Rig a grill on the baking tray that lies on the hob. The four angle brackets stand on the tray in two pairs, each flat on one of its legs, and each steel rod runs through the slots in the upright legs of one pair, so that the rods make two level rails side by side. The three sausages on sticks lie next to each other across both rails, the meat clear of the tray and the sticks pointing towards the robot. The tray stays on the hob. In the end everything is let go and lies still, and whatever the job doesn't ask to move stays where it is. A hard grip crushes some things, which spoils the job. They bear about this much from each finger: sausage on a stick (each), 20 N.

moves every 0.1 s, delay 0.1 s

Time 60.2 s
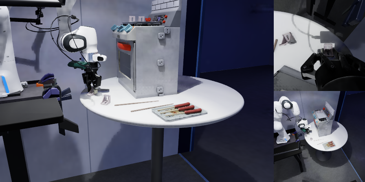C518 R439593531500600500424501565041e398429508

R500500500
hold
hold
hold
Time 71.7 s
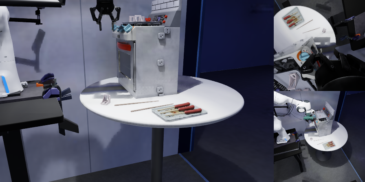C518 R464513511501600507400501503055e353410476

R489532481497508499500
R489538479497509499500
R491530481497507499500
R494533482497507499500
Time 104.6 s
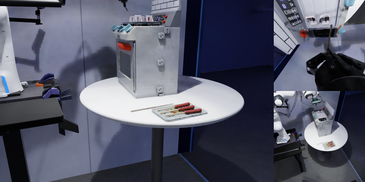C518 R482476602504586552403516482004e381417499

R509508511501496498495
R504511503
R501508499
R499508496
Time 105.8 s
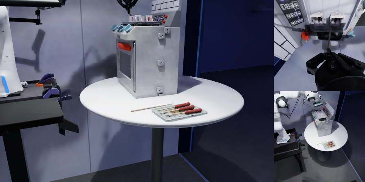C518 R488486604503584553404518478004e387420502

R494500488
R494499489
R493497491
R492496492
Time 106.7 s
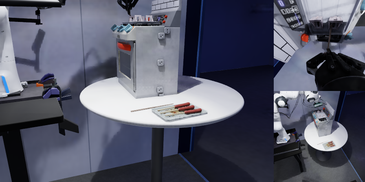C518 R487486602504585553404518478004e386419501

R496499499
R498501501
R500502502
R502502502
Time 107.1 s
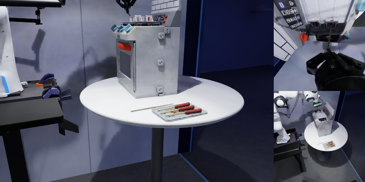C518 R486486601504585553404518478004e384418500

R503501502
R503500502
R503500502
R502500502
R502501502
R502501502
R502501502
R502500502
R502500502
R502499502
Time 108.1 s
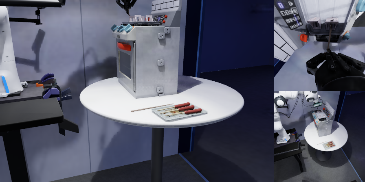C518 R486486601504585553404518478004e384418500

R502498502
R501498502
hold
hold
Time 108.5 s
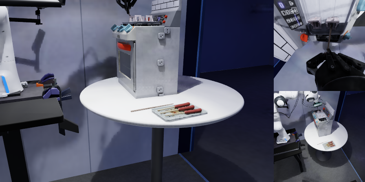C518 R486486601504585553404518479004e384418501

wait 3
R500501497
R501501494
R502502493
R502502492
R502502491
R501502491
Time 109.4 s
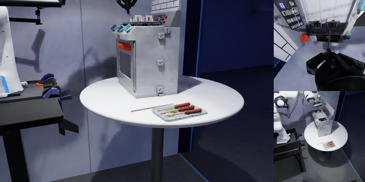C518 R487486601504585553404518479004e385419501

R500502492
R499502492
R498503492
R498503492
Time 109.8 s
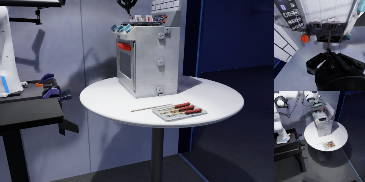C518 R487486600505585553404518479004e385419501

R498503492
R497503492
R497503491
R496503492
R496502493
R495501494
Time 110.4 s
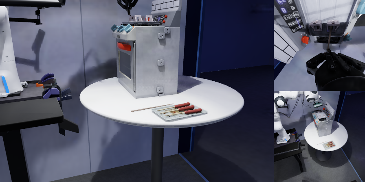C518 R488487599505585553404518480004e385419500

R495500494
R496500494
R497500494
R497499494
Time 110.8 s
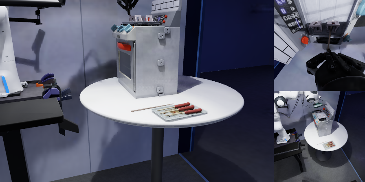C518 R488488598504585553404518479004e385419500

R497498496
R497498497
R496498497
R496498497
R496498497
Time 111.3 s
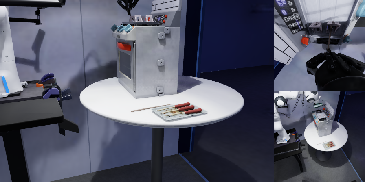C518 R488488598504585553404518479004e385418500

R497498498
R498499499
hold
hold
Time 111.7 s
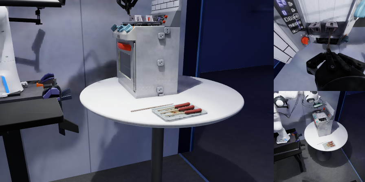C518 R487487597504585553404518479004e384418499

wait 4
R501498502
R500497504
R500497504
R500497504
R501497503
R501497502
R502498502
R503498502
R503500501
R503501501
R502501500
R502502500
R501501500
R501501499
R501500499
R501499499
R501499499
R502498498
R503499498
R504499498
R504500498
R503501498
R503501498
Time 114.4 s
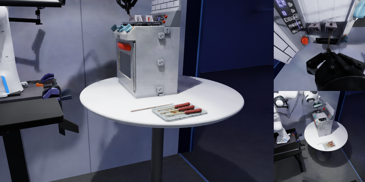C518 R487487597504585553404518479004e384418499

R502501498
R502501498
R502501498
R502501498
R502501498
R501501498
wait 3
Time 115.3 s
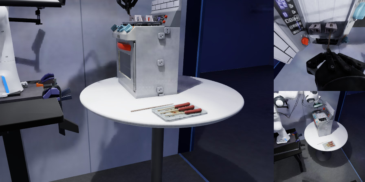C518 R487487596504585553404518478004e384418499

hold
R500503499498500500495
R501506497497500499495
R502509494494500498495
R503511492491500497495
R503513490489501497495
R503513490488502497495
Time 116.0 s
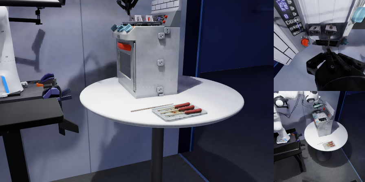C518 R488489594505587549405519476004e384418499

R504513491488502497495
R504513491488502497495
R505512490488502497495
R505511490488503496495
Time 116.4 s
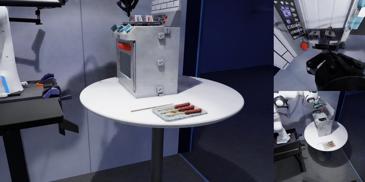C518 R488492591507591541405519473004e384418499

R506510490488503496495
R506509491488503496495
R505508491488503497495
R506506493489503497495
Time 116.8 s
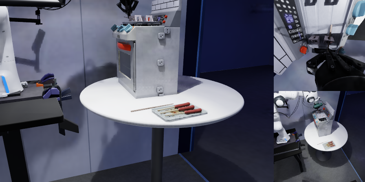C518 R489494587510595531406519471004e384418500

R506504496492503497495
R507503498493503497495
R507504498493503497495
R507504499493503497495
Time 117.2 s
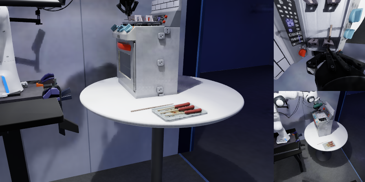C518 R489496583512597523406519470004e383418500

R507504500494502497495
R506503502495502498495
R506503504497502498495
R506501505497503499495
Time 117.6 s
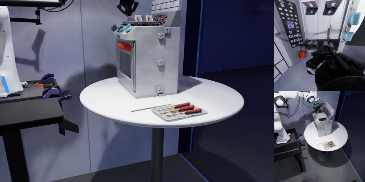C518 R490497582513597520407519469004e384418501

R506501505498503498495
R506500505498503498495
R506500505498503498495
R505499506498502499495
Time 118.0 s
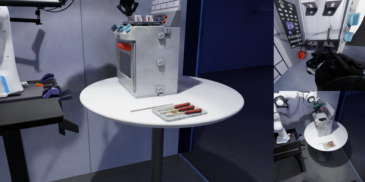C518 R490497582513597519406518470004e384418501

R504500505
R503500503
R502500500
hold
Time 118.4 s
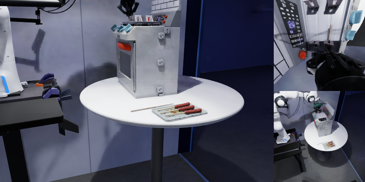C518 R491498584514597517406519471004e385419502

hold
hold
hold
hold
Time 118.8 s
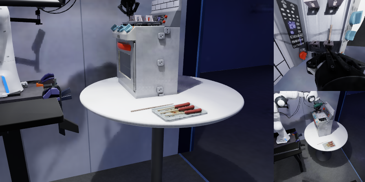C518 R491497583514598517406519471004e385419502

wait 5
R499500500501500500514
R499499500501500500510
R499500500501500500509
hold
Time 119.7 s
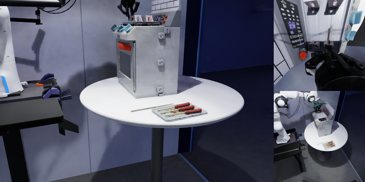C518 R491497583514598517406519471014e385419502

hold
hold
hold
hold
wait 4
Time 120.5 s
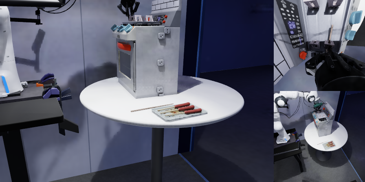C518 R491497583514597517406518472014e385419502

hold
hold
hold
hold
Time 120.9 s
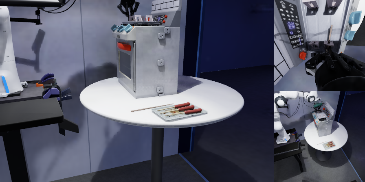C518 R491497583514597518406518472014e385419502

hold
R500485500
R500470500
R501467496500500500506
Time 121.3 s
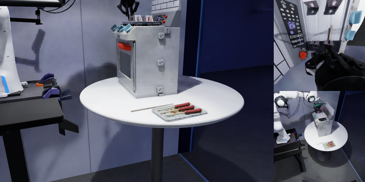C518 R491496583515597518406520472014e384419501

R501469492499500501506
R503480486493501500500
R505490482488503499500
R507496479483504498500
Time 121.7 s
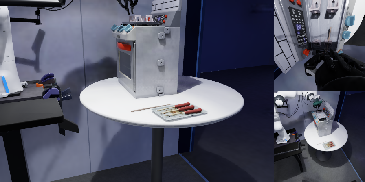C518 R491488581517597517407521471020e382417500

R508499478480507497500
R508500475485507497500
R509501473490506498500
R509502477494505499500
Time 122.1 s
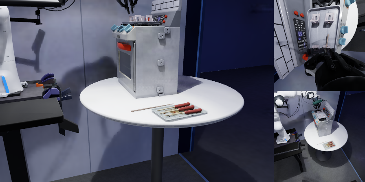C518 R492488574520598504407520471020e382417500

R507510481495504500500
R504515488495503500500
R502516492496502500500
R504516495497502499500
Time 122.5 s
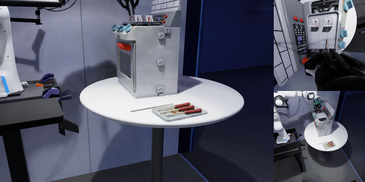C518 R493491570519598502406519472020e382417500

R506515497497502499500
R508513497497502498500
R508510497497502498500
R509509498498502498500
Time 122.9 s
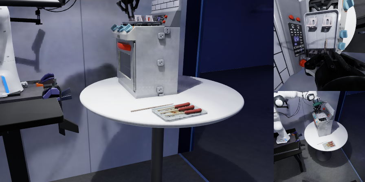C518 R492494570518598501406518471020e382417500

R509510498498503498500
R510509498498503498500
R510509498498503498500
R510509498498503498500
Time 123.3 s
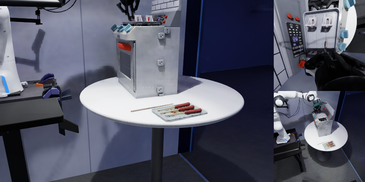C518 R492496570519598501406518471020e382417500

R509507498498503498500
R509506498498503498500
R508505498498503498500
R508505498497503499500
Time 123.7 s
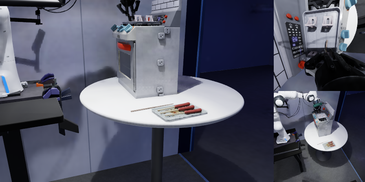C518 R493497570519598501406519471020e383418500

R508504498497503499500
R508503498497503498500
R508503499498502499500
R506501502
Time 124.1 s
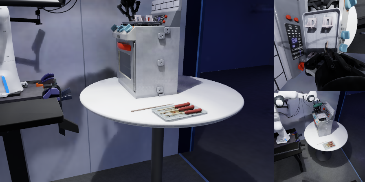C518 R493499569519598499406519473020e383418500

R505499503
R504498504
R502498503
R500498502
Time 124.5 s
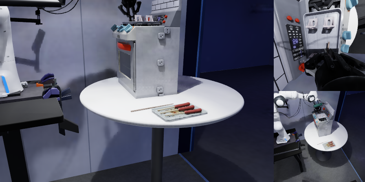C518 R495498570520598499406519473020e384418501

R499499500
hold
R498500498
R498500498
R498500498
R498500498
R498500499
R498500499
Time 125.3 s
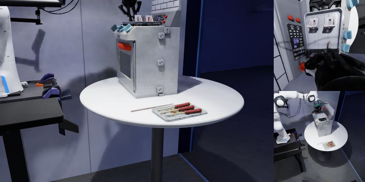C518 R495498570520598499406519473020e384419501

hold
hold
R499499500500500500479
R499499500500500500479
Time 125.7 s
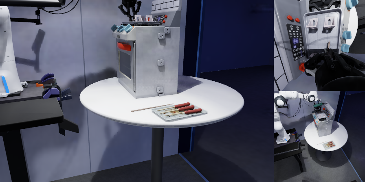C518 R495498570520598499406519473016e384419501

R500499500500500500483
R500499500500500500493
R500499500500500500495
R500500500500500500495
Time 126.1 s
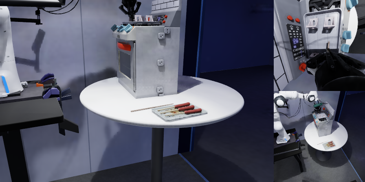C518 R495498570520598499406519473005e384419501

R500500500500500500495
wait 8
R501498500502497500495
R501497500503493501495
R503496497505493501495
R504496493507495502495
R505496488507497501495
R506497485506497500495
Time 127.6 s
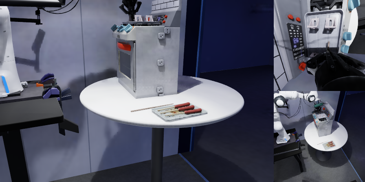C518 R495498568518598501406518470005e384418501

R504498488504497500495
R502500489504498499495
R501501490503498499495
R501501490503498499495
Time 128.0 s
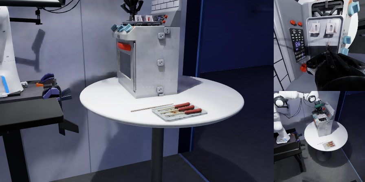C518 R498497565518598503406518470005e385418499

R500501491504498499495
R500501490504498499495
R500501489504498499495
R500501491503498499495
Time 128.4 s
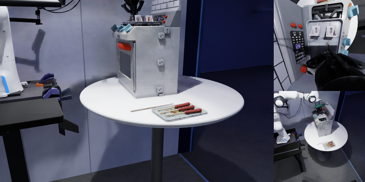C518 R498497562517598503406517470005e385418499

R499502493503498499495
R499502495504498499495
R498502496504498499495
R498501496504498499495
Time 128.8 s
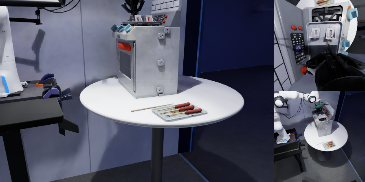C518 R499497561517599503406517470005e384418498

R498501497503498498495
R498501498503498498495
R498501498503498498495
R498501498503498498495
